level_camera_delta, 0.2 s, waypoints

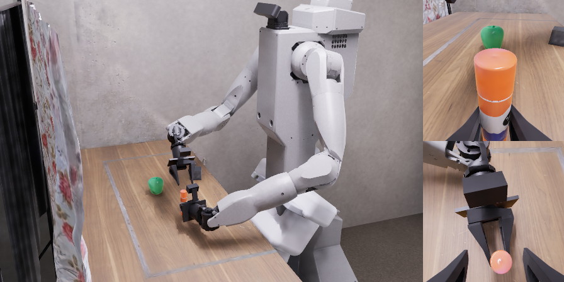R -103 752 1599, 21 70 -68, -95 0 -30, 53. L -108 853 1593, -49 18 85, 87 1 50, 26. Camera 918, 0 34 94, 100 0 0

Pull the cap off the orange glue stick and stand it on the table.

R499499496500500500501 L501500500500500500474
